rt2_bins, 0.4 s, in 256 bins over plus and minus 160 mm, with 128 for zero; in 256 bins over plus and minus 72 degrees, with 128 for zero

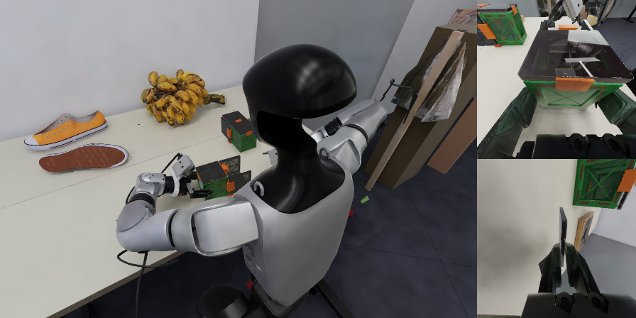R 279 -269 43, 78 -15 -61, 61 -5 79, 6. L 283 39 44, -12 -90 -41, -99 13 1, 73. Camera -175 232 572, 62 -43 -66, -57 -83 0

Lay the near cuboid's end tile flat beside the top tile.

0 120 128 125 127 128 128 161 128 128 128 128 128 128 68
